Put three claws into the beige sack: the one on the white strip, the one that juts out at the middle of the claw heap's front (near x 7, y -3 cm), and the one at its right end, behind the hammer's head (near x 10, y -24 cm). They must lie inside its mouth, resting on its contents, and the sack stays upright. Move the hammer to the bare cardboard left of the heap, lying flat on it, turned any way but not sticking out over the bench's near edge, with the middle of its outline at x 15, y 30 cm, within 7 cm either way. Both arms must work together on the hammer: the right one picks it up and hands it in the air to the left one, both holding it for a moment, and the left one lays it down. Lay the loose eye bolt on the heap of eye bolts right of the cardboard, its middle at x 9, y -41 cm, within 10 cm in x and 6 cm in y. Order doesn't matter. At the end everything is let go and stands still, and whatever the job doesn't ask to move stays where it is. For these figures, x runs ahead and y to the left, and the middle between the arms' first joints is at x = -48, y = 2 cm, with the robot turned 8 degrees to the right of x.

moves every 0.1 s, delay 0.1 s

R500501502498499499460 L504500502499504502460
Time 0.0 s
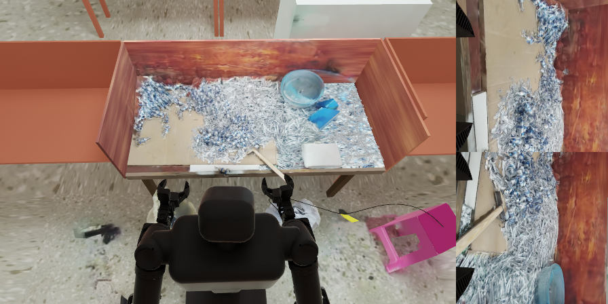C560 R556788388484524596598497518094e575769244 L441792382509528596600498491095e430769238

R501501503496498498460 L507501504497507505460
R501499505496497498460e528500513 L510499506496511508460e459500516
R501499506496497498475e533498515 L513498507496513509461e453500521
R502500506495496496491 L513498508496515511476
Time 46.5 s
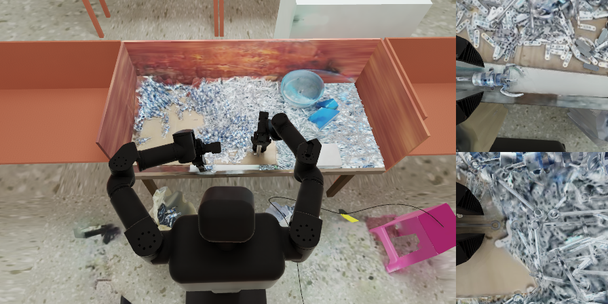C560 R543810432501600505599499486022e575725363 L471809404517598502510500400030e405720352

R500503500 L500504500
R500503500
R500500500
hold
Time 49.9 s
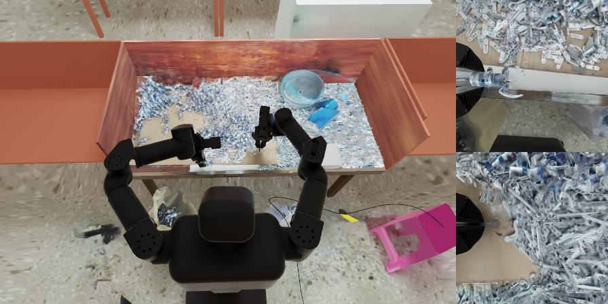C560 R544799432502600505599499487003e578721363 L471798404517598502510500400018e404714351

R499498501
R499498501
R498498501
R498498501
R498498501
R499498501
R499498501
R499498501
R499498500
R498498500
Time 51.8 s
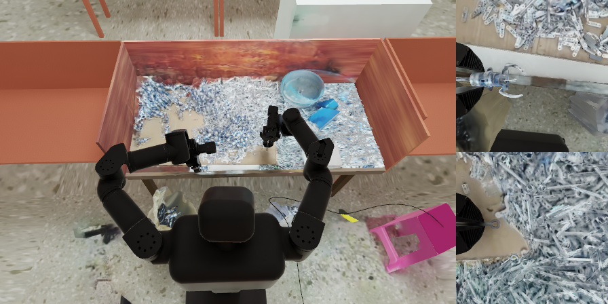C560 R556799434502600509599499487003e584720361 L465799395517598501514499401018e397715346

R532496508503501501498 L481504473500497500490
R534497509504501500498 L482504473499497500490
R533499509504500500498 L483508474499497500490
R530501508504500501498 L483512476500496500490
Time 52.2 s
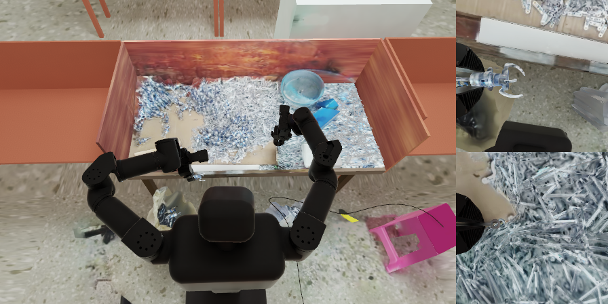C560 R569800437502599513599499487003e588719360 L457801384518598501519497402018e388717338

R528505507503501500498 L484517477499496500490
R525509505503501500498 L485520479499497499490
R516512503e505507497 L485523480499497499490
R512514502502500500498 L484526480498497500490
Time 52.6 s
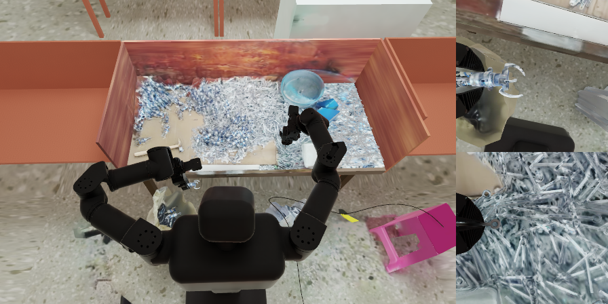C560 R581802439503598518599500486003e590719359 L450808376519598501525496403018e382720330

R502511501 L484527480498497500490
R500507501 L485526480499496500490
R499503501 L485526480499496500490
L485526479498497500490
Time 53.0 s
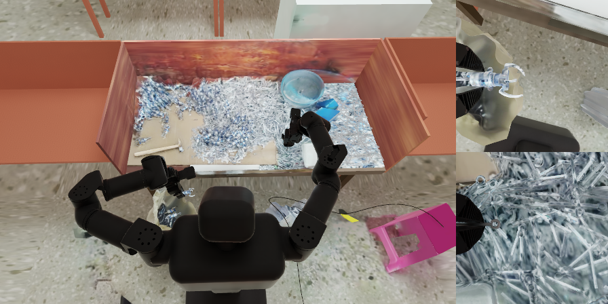C560 R583807440503598519599500486003e591721358 L443818369519598501530495405018e378724323

R499500501500500500522 L484526480498497500490
R499500501500500500522 L484526480499496500490
R499499500500500501518 L484526480499496500490
R500499500500500501508 L483527479498496500490
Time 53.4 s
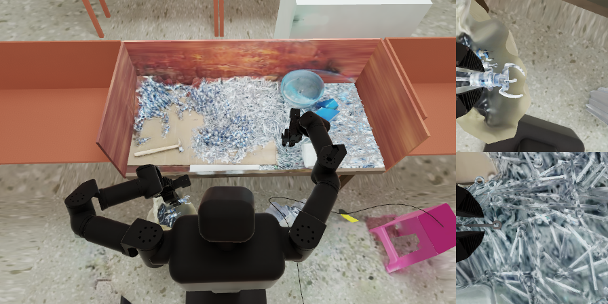C560 R582807440502598519599500486019e591721358 L437828361520598500535493406018e375726316

L484527481498497500490
L484527481499497501490
R499486499 L485528484499497501490
R500473497 L487530486
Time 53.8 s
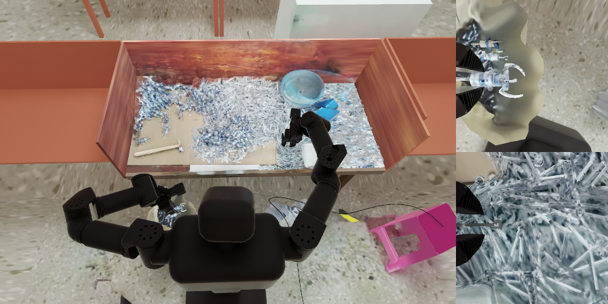C560 R583807439502598519599500486024e591721358 L431838354520598500539492408018e373728311

R500463499 L489529491499498500490
R499461499 L491528493
R499468499 L493523497
R500470499 L494526497
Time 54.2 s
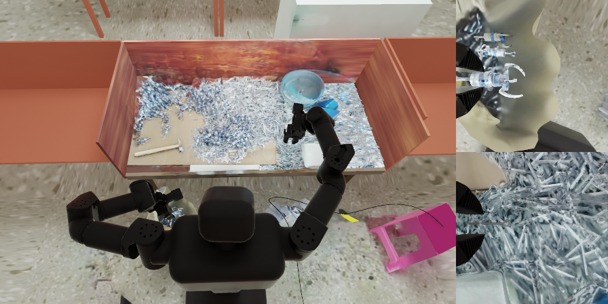C560 R583794438502598518599500486024e595716356 L428849352520598499541491409018e374731310

R500468498 L493531498
R499478501 L492535496e507519502
R499491502 L493536496e508521502
L497535497
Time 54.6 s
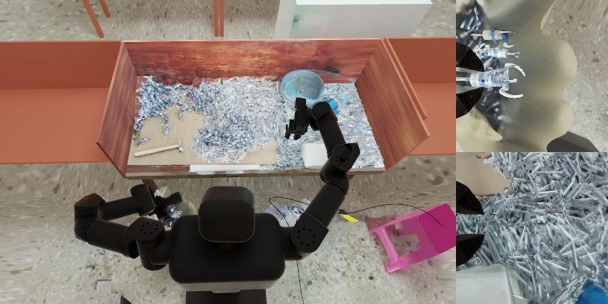C560 R583785437502598519599501486024e597713355 L425861351520598499541491409018e376736312

L497532498
L497521499
L498518498
L499518500
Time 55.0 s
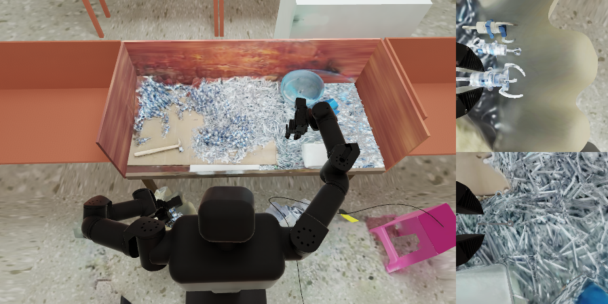C560 R583785437502598519599501486024e597713355 L424872351520598499541491409018e380743314

L499517498
L499514498
L499509499
L499507499
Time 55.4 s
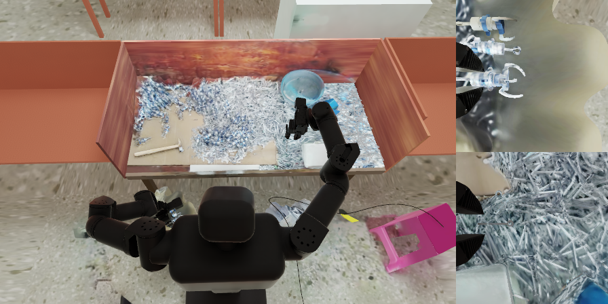C560 R583785437502598519599501486024e597713355 L424878351520598499541491409018e382746315

L499507499
L500508499
L500509500
L500509499
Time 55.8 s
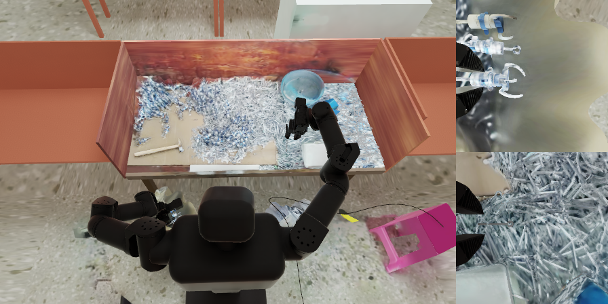C560 R583784437502598519599501486024e597713355 L424880351520598499541491409018e383748316

L499506499
Re501495500 L499503499500501500514
Re501495500 L500502500500501500513
R502501500 L501501499500500500511
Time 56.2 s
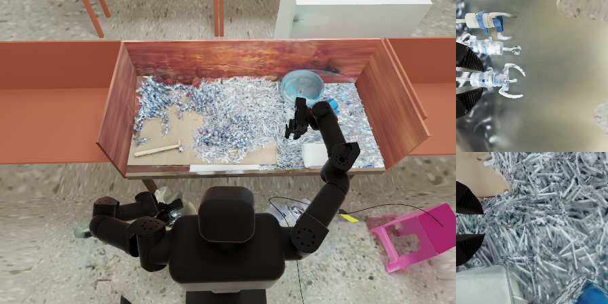C560 R583784437501598519599501487024e597712355 L424882351520598499541491409022e384749316

R501502499 L500501499500500500505
hold
hold
hold
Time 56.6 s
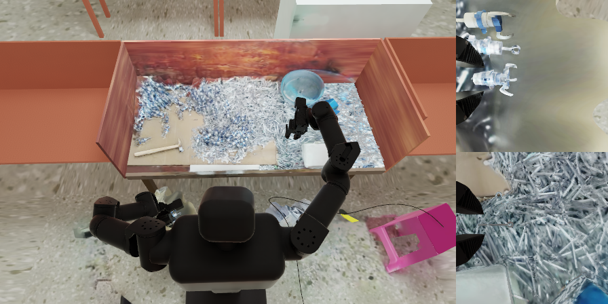C560 R583784437502598519599501487024e597712355 L424882351520598499541491409030e384749316

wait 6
L500488500
L500477500
L501464503
L503456503
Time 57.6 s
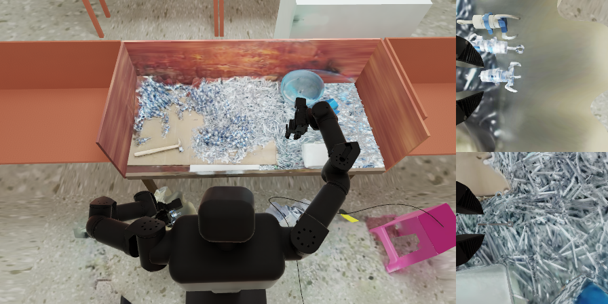C560 R583784437502598519599501487024e597712355 L423876350519598499541491409030e381745314

L503450504
L504447505
L504446505
L504446505
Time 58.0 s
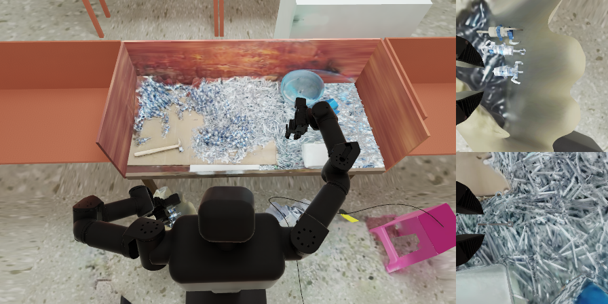C560 R583784437502598519599501487024e597712355 L423857349519598498541490409030e375735309

L503448505
L503451505
L503459504
L502466504
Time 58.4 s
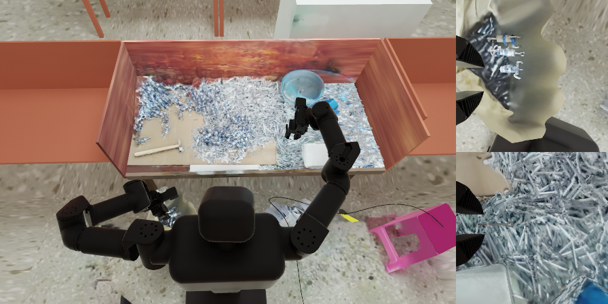C560 R583784437502598519599501486024e597712355 L424838350520598498541490409030e371726303

L502481503
L501493504
L501498501
L501498502
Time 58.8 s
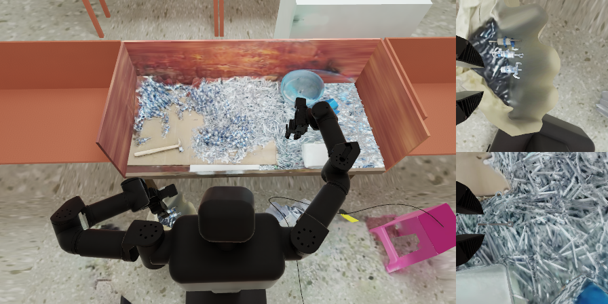C560 R583784437502598519599501487024e597712355 L424832350520598499541491409030e370723300

L501498502
L500498502
L500498502
L501498502
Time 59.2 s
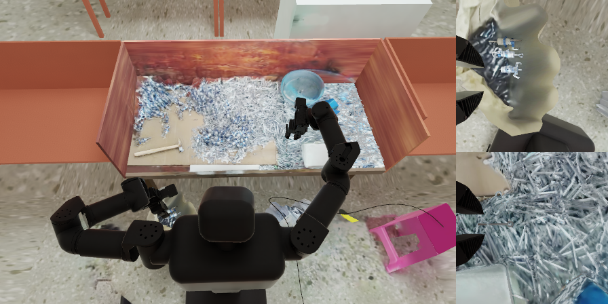C560 R583784437502598519599501486024e597712355 L424832350520598499541491409030e370723300

L501498502
L500499502
L500499502
L501498501
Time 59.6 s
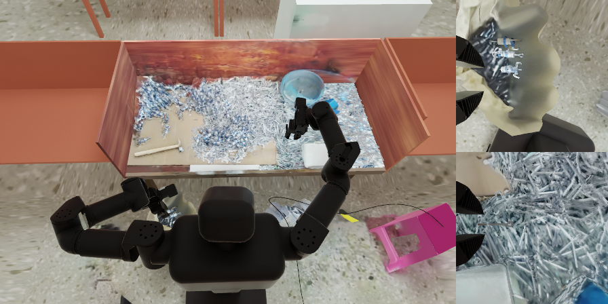C560 R583784437502598519599501486024e597712355 L424832350520598499541491409030e370723300

L501498501
L500499502
L500499502
L500499502
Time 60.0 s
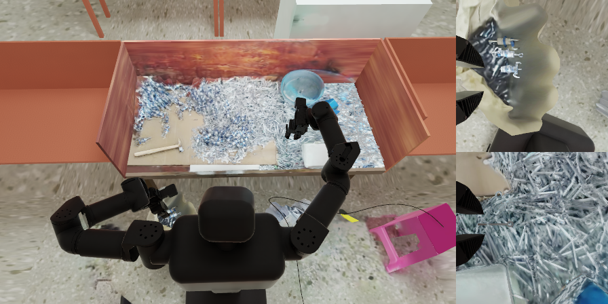C560 R583784437502598519599501486024e597712355 L424832350520598499541490409030e370723300

L500499501
L500499501
L501498501
L500498502
L500499502
L500499502
L500499502
L500499502
L500499501
L500498501
L501498501
L501499502
L501499502
L500499502
L500499502
L500499502
L500499501
L500499501
L501499501
done
